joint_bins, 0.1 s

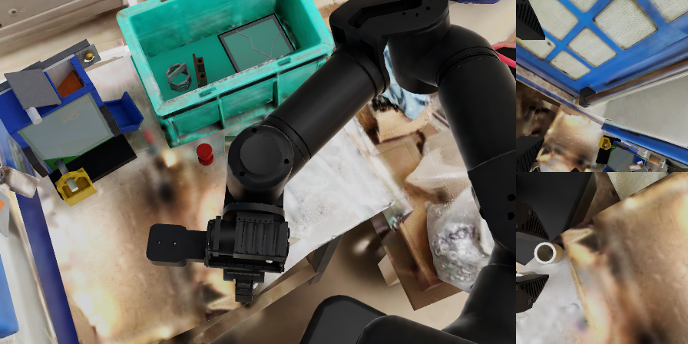R joints -63 -54 80 -126 -151 41 -83, 283 -139 79, 2 0 -100, 41 -91 0, 43. L joints 136 39 -171 -117 -164 69 47, 265 227 540, 56 -11 -82, -18 -98 1, 108. Camera 178 19 1032, 16 -31 -94, -88 -47 0

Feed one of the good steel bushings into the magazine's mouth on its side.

118 128 140 127 128 124 134 104 128 128 128 128 128 128 128 255
